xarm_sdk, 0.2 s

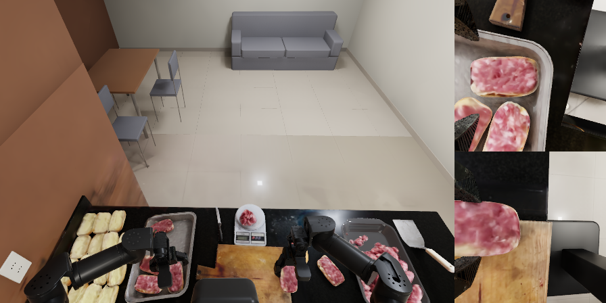R 298 -262 72, -27 4 -96, -1 100 5, 67. L 316 244 80, 0 0 -100, -25 97 0, 95. Camera -43 -23 1188, 70 3 -71, 3 -100 -1
right.set_servo_cartesian([298.3, -261.8, 71.5, 177.1, -15.6, -178.5])
right.set_gripper_position(598)
left.set_servo_cartesian([316.2, 243.5, 79.5, -180.0, 0.1, -165.8])
left.set_gripper_position(850)

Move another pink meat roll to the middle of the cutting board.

right.set_servo_cartesian([326.2, -189.4, 68.3, 176.0, -15.7, -182.7])
right.set_gripper_position(553)
left.set_servo_cartesian([316.0, 243.7, 79.5, -180.0, 0.1, -165.8])
